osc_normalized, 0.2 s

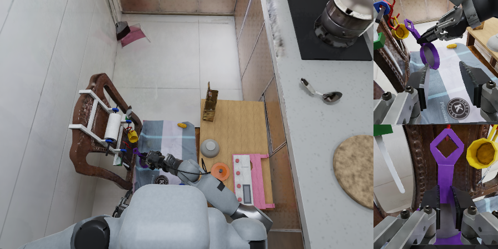R 358 207 269, 34 80 -48, 92 -39 0, 14. L 181 195 329, 91 -19 -37, -20 -98 0, 34. Camera 28 -34 1420, 41 2 -91, 5 -100 1

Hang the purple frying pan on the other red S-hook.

[0.005, -0.004, 0.001, 0.000, 0.000, 0.000, 1.00, 0.000, 0.000, 0.000, 0.000, 0.000, 0.000, 0.32]
